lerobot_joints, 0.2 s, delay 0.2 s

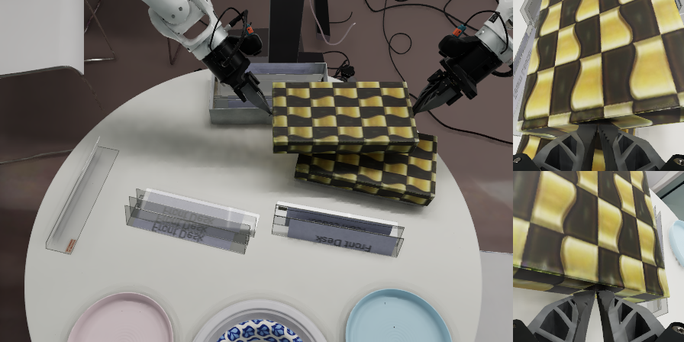R joints 12 -39 -52 -112 37 3 -6, 432 -58 121, 46 62 -64, 83 -3 56, 0. L joints 44 -18 -25 -89 -21 -13 -47, 443 239 126, 29 -63 -71, -91 3 -41, 0. Camera 964 -94 803, -50 1 -87, 2 100 0
{"right_j1.pos": 12.5, "right_j2.pos": -39.1, "right_j3.pos": -52.3, "right_j4.pos": -111.9, "right_j5.pos": 36.9, "right_j6.pos": 2.5, "right_j7.pos": -5.7, "right_grip.pos": 0, "left_j1.pos": 44.3, "left_j2.pos": -18.1, "left_j3.pos": -25.0, "left_j4.pos": -88.8, "left_j5.pos": -20.8, "left_j6.pos": -13.4, "left_j7.pos": -47.4, "left_grip.pos": 0}

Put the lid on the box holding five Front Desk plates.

{"right_j1.pos": 17.3, "right_j2.pos": -27.1, "right_j3.pos": -59.6, "right_j4.pos": -118.1, "right_j5.pos": 28.9, "right_j6.pos": -0.6, "right_j7.pos": -3.1, "right_grip.pos": 0, "left_j1.pos": 49.4, "left_j2.pos": -14.1, "left_j3.pos": -26.4, "left_j4.pos": -103.6, "left_j5.pos": -19.7, "left_j6.pos": -4.7, "left_j7.pos": -41.3, "left_grip.pos": 0}
